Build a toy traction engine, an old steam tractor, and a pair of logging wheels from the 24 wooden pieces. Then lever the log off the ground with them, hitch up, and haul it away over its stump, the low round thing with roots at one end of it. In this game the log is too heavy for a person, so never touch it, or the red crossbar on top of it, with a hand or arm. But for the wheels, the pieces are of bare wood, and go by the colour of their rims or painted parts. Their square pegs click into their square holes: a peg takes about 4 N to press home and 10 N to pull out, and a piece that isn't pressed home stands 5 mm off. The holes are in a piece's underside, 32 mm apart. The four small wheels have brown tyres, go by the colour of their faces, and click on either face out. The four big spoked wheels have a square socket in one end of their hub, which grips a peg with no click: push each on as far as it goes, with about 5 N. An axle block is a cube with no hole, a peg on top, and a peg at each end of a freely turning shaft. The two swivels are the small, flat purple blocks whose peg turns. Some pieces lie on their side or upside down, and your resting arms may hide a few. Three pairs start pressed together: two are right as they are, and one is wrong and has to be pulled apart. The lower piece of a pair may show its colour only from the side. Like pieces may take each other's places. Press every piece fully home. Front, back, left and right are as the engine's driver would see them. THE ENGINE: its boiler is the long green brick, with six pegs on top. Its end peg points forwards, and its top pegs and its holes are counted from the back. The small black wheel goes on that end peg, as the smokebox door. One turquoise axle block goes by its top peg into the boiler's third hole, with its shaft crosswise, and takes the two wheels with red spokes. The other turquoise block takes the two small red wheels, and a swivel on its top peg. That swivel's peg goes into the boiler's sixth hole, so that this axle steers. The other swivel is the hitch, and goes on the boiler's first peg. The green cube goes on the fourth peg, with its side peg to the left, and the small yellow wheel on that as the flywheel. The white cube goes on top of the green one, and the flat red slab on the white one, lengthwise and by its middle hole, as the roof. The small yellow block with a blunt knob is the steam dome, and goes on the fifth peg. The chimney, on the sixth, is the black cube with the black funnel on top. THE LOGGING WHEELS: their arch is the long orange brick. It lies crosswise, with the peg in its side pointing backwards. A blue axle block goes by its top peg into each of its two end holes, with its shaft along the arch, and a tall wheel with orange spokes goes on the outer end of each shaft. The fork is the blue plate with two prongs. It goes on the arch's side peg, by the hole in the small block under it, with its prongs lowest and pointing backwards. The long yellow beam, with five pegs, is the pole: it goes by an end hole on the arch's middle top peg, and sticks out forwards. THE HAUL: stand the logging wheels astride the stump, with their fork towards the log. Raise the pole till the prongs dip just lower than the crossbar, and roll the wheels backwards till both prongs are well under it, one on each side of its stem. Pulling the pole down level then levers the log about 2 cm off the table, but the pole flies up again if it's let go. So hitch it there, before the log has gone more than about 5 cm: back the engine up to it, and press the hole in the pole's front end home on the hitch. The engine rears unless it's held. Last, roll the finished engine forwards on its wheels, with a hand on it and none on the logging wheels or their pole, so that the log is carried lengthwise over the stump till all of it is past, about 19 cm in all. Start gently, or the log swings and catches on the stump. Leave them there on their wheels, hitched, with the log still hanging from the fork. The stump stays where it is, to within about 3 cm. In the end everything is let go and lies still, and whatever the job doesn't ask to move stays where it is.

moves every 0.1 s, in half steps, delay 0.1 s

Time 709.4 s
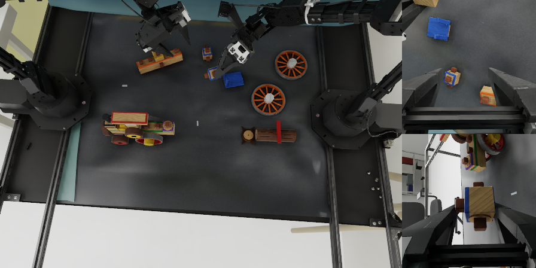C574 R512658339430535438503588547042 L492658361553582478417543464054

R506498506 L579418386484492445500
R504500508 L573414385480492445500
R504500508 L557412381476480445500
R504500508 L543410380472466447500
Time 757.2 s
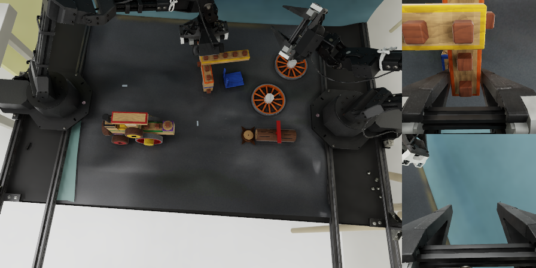C574 R555652386426514566537427557054 L501691387493600499401493489031

L458468502
L478474509
L491478512
L495478512
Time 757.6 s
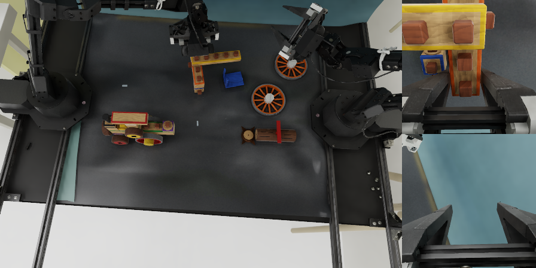C574 R555652386426514566537427557054 L496689386494600499401494489031

L496478510
L496478510
L494484508
L496490506
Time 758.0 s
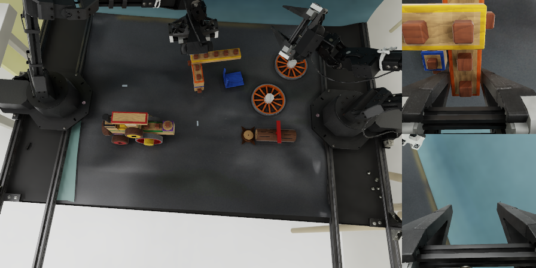C574 R555652386426514566537427557054 L496687387495600500401495489031

L498496502
hold
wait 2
L524500507
L549500512498500500490
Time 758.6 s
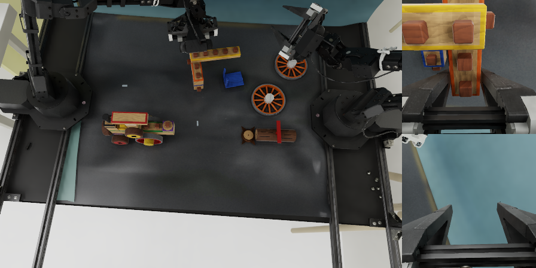C574 R555652386426514566537427557054 L496685388496600500401496489031

L563506515
L565514513496500502490
L546522502
L528532493
